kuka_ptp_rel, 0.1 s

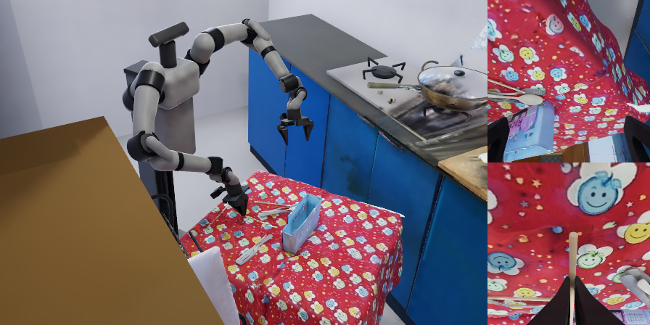R joints -48 44 -86 -109 -77 -11 -54, 357 -61 44, 34 4 -94, -7 100 2, 3. L joints -59 81 -74 -110 -118 -37 14, 374 305 184, 30 -21 -93, 57 82 0, 89. Camera 1190 -1269 1278, -47 68 -56, 82 57 0

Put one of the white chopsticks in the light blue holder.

R: PTP_REL {A1 0.06, A2 0.00, A3 -0.03, A4 0.03, A5 -0.06, A6 0.05, A7 0.01}
R: GRIP(0.0)
L: GRIP(89.1)
